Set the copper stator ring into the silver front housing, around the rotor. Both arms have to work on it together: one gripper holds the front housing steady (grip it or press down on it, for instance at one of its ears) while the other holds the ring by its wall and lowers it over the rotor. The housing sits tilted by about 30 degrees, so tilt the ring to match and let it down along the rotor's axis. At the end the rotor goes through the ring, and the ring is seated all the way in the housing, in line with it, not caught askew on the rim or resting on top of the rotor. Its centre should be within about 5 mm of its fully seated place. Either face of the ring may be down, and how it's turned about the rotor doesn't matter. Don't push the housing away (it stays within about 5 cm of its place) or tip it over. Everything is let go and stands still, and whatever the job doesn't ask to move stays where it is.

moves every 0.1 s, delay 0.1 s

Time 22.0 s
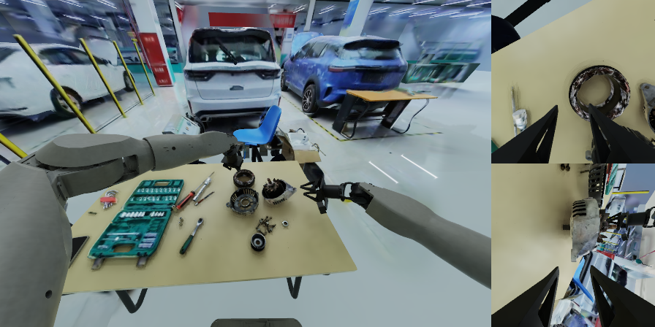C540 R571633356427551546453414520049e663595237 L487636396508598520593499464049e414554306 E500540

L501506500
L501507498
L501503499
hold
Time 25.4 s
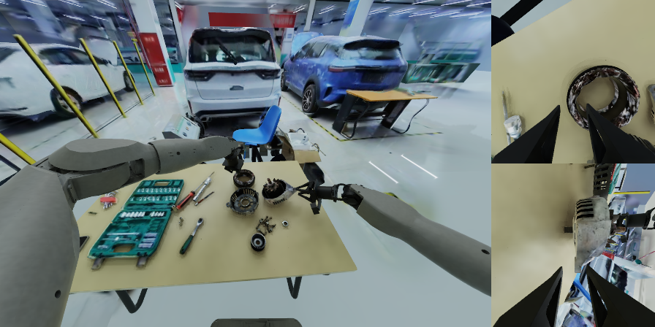C540 R566638360427550547453414519038e659601240 L488642395508598519593499463042e416557306 E500540

R495499504 L500503500e500508499
R496500505 L499505499500500500491
R496500505 L496506499500500501491
R494501506 L497504500
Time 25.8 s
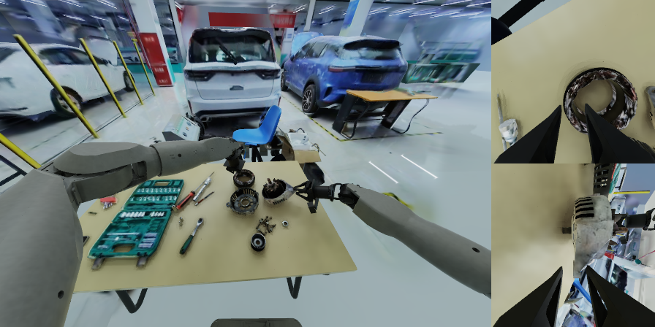C540 R564639361427550547453414519038e657603241 L489643395509598520592499462033e416559306 E500540

R496499504 L497503500
R498498503501501500492 L497502500
R499497502501501500492 L498501500
R499497501500500500493 L498500500500500501494
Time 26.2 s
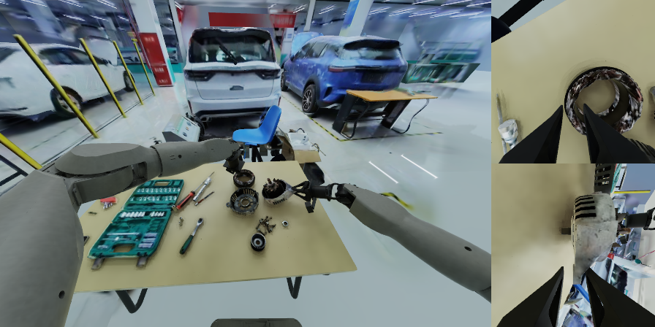C540 R563640362427550547453414519030e656604242 L489644395509598520593499462033e416560306 E500540

R500497501 L498500500500500501494
R500497501
R500497501
R500498501
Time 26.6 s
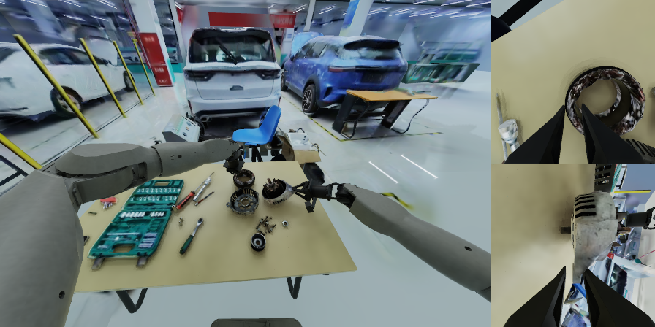C540 R563639362427550547453414519028e656604242 L488644395509598520593499462027e416560306 E500540

R500497501
R500498500500500500473 L499499500500500500473
R500498500500500500473 L500499500500500500473
R500499500500500500487 L500499500500500500488
R500500499500500500492 L500498499499500500491
